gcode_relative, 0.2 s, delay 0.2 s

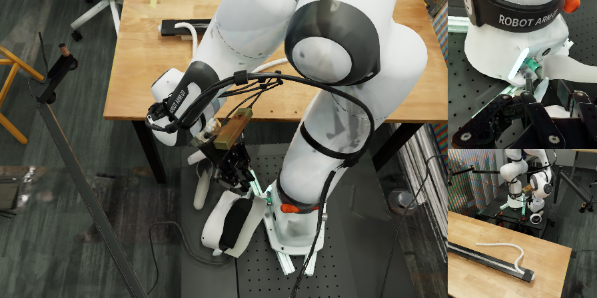R 132 -13 140, -60 49 -64, 45 86 23, 32. Camera 203 340 1027, -1 -45 -89, -100 1 1

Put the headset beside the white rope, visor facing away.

G91 G1 X-0.9 Y0.9 Z-1.1 A0.0 B0.0 C0.0 S32.2
